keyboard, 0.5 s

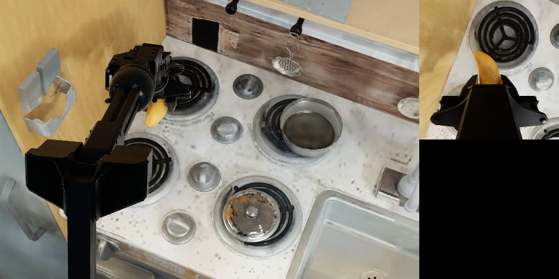R -78 796 546, 1 96 27, 100 -1 -1, 32. Camera 864, 0 86 52, 100 0 0

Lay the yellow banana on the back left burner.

> d19 f25 w55 q2 x32
